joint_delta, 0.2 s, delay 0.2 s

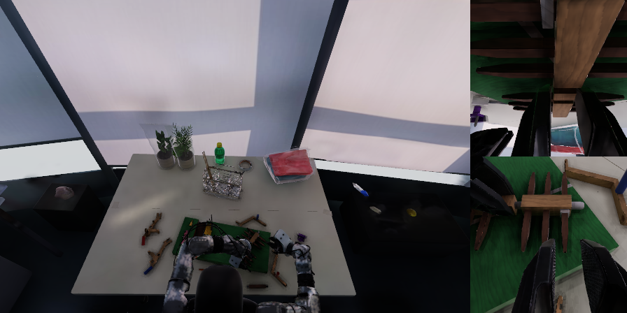R joints -16 -50 2 11 22 18 63, 318 -197 70, 51 68 -52, 80 -59 1, 20. L joints -98 11 -104 19 44 -20 -37, 304 -101 46, 41 -31 -86, 60 80 0, 18. Camera -104 -17 1073, 69 -1 -73, 2 -100 3

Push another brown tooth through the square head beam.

R499380451459492498534501 L489505514489478504471482
